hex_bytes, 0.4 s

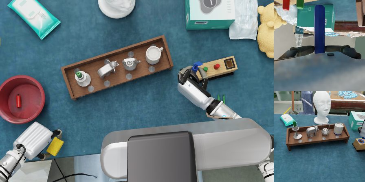R 189 950 224, 25 33 91, -97 8 23, 16, tips -6 78 129, -6 121 135, -14 89 82, -31 89 77, -50 95 73. L -280 1031 -27, 30 93 -22, 49 5 87, 55, tips -6 56 131, -5 132 139, 6 83 82, 24 84 76, 43 90 74. Camera 1111, 0 99 15, 100 0 0

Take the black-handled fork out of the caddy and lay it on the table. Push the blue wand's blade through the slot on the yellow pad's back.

7B98A86EC6D482C4C5FFF80080080080080080080080080080080080080080080069698E6FF93B513699ECA800800800800800800800800800800800800800800800
